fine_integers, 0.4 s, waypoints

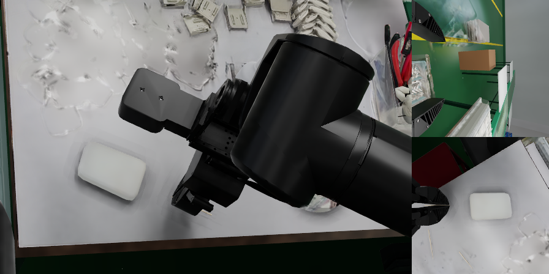R 278 -345 30, 0 0 -100, 88 -47 0, 0. L 476 213 185, 95 -19 -26, -19 -98 1, 94. Camera -1 -32 846, 37 -37 -85, -14 -93 34
27781,-34519,2992,-26936,-16151,-57,38,47629,21321,18514,23962,-2243,18256,9440

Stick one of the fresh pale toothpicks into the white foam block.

28762,-33486,5879,-26837,-12542,-5952,0,47629,21321,18514,23962,-2243,18256,9440
